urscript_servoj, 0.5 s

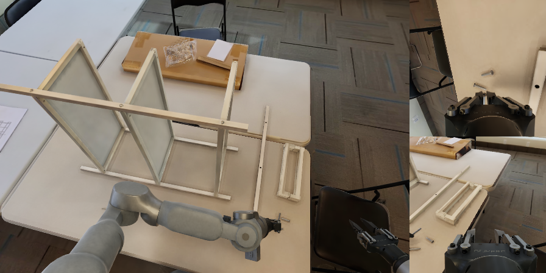R joints -80 -28 -17 110 92 26 -12, 401 -448 174, 73 29 -62, 37 -93 0, 38. L joints 22 -76 59 -101 66 10 59, 372 -220 54, 40 -51 -77, 6 85 -53, 9. Camera 94 0 1000, 52 13 -84, 23 -97 0
servoj([-1.3877, -0.4806, -0.2920, 1.9247, 1.5971, 0.4587, -0.2028]) # right
rq_move(161) # right
servoj([0.3830, -1.3348, 1.0239, -1.7610, 1.1488, 0.1703, 1.0335]) # left
rq_move(232) # left

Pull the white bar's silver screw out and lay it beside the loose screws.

servoj([-1.3859, -0.4796, -0.2928, 1.9247, 1.5961, 0.4573, -0.2028]) # right
rq_move(159) # right
servoj([0.4127, -1.3355, 1.0484, -1.7137, 1.1705, 0.1708, 0.9793]) # left
rq_move(247) # left
